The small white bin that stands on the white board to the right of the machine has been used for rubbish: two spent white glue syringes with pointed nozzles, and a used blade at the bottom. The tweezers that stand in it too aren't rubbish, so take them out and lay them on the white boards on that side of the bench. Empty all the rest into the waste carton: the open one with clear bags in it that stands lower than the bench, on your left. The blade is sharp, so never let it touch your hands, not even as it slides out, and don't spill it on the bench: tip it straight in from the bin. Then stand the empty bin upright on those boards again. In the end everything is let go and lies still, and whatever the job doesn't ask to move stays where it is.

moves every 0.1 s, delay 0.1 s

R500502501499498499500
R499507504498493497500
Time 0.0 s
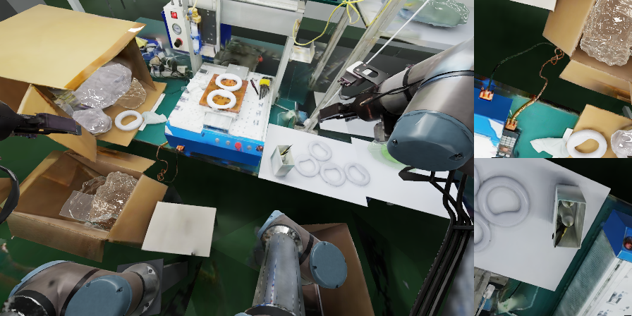C560 R577592339492588547401498487087 L399589314496587549401502488088

R499515509496486494500
R497525515494477491500
R495536521491467487500
R491547526489458485500
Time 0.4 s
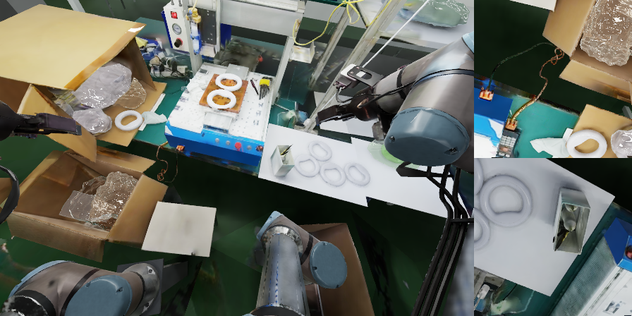C560 R577596342491590543403502474087 L399589314496587549401502488088

R487556530487451482500
R481564533486444481500
R476570533485440481500
R471575532485437481500
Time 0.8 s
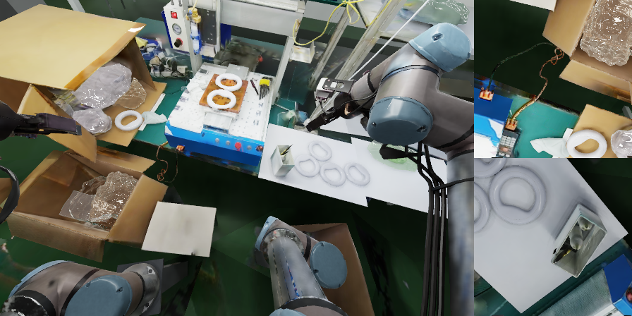C560 R574610349490595528423510437087 L399589314496587549401502488088

R468576529485436482500
R466575525485438484500
R466571521486442486500
R468564517488448488500
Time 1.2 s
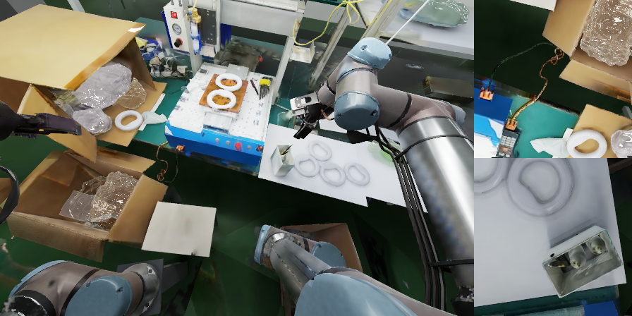C560 R566628356494599511467508406087 L399589314496587549401502488088

R472553513490457491500
R479539509492468493500
R486525506495479496500
R492514504497488497500
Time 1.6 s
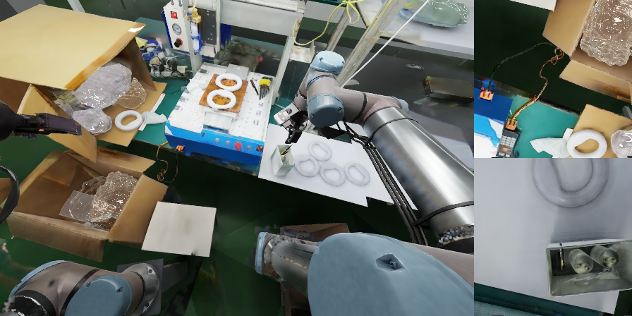C560 R560640358499600501501501400087 L399589314496587549401502488088

R496507502499494499500
R498503501
R499501501
hold
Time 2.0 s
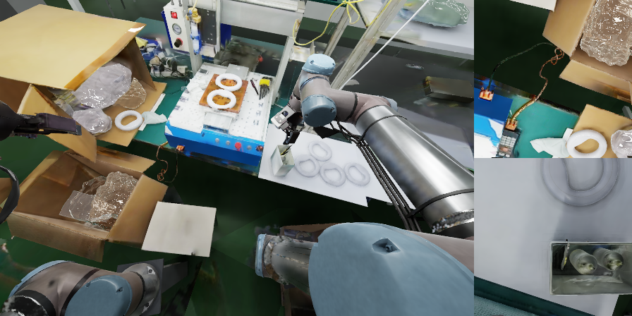C560 R559642359500600500506500400087 L399589314496587549401502488088

hold
hold
R505504500500500496460
R510508500500500492460
R516511499500500489460
